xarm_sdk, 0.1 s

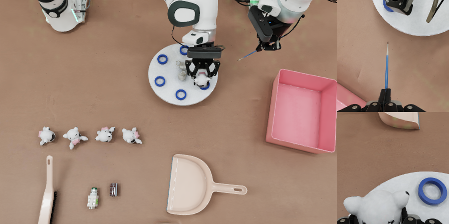R 409 146 117, 65 -1 -76, -4 -100 -2, 52. L 335 355 252, 5 -12 -99, -95 -32 -1, 3. Camera 871 32 1047, -34 -2 -94, 0 100 -2
right.set_servo_cartesian([409.0, 146.0, 116.8, -178.8, -40.4, -2.8])
right.set_gripper_position(495)
left.set_servo_cartesian([335.3, 355.1, 252.4, -179.6, -7.5, -71.2])
left.set_gripper_position(32)

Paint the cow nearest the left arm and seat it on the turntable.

right.set_servo_cartesian([409.5, 163.9, 115.5, -178.3, -42.6, -0.8])
right.set_gripper_position(117)
left.set_servo_cartesian([338.1, 354.5, 250.6, -179.6, -7.1, -71.1])
left.set_gripper_position(0)
